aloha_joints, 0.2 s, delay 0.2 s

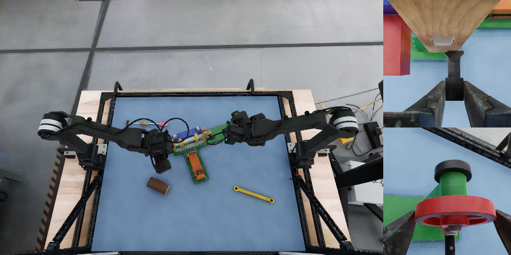R joints -7 88 49 -40 45 54, 150 -199 106, 71 7 -70, 33 -92 23, 72. L joints -1 89 49 -29 -9 -19, 22 136 66, 14 -36 -92, -94 -34 -1, 16. Camera -301 10 1031, 42 1 -91, 0 -100 -1
[-0.011, 1.560, 0.852, -0.507, -0.152, -0.326, 0.20, -0.115, 1.534, 0.861, -0.696, 0.778, 0.935, 0.90]

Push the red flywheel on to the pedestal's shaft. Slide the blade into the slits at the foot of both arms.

[-0.009, 1.559, 0.851, -0.506, -0.151, -0.325, 0.00, -0.118, 1.535, 0.863, -0.695, 0.776, 0.932, 0.44]
